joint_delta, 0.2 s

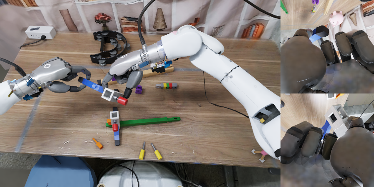R joints 2 -30 -59 -78 8 36 58, 437 86 246, -48 21 -85, -45 -89 4, 31, tips -38 -145 234, -37 -186 234, -9 -140 134, 11 -142 126, 27 -153 114. L joints 45 58 13 -77 25 -60 3, 510 207 221, 15 -67 -73, 80 -36 49, 18, tips -37 155 225, -38 181 226, -13 148 138, 9 151 137, 24 157 119. Camera 111 -3 786, 53 2 -85, 3 -100 0

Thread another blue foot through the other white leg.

R500500500500500500500469t500500500i500500500l500500500 L515503494477497516498482t500500500
